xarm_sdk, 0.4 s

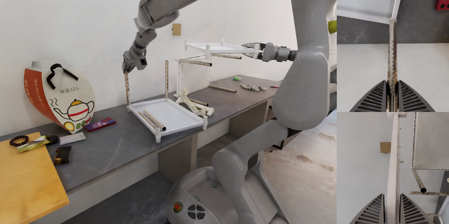R 366 -345 389, 94 32 9, 8 3 -100, 29. L 788 207 268, 75 -2 -67, 3 100 -1, 21. Camera -281 782 503, 70 -59 -39, -65 -76 0
right.set_servo_cartesian([365.8, -345.5, 389.1, -85.0, 0.0, -71.3])
right.set_gripper_position(208)
left.set_servo_cartesian([787.8, 206.8, 267.6, -179.3, 48.2, 179.0])
left.set_gripper_position(149)

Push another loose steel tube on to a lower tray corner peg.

right.set_servo_cartesian([365.9, -345.6, 388.8, -85.0, 0.0, -71.2])
right.set_gripper_position(0)
left.set_servo_cartesian([781.2, 206.8, 272.6, -179.6, 47.9, 178.6])
left.set_gripper_position(285)
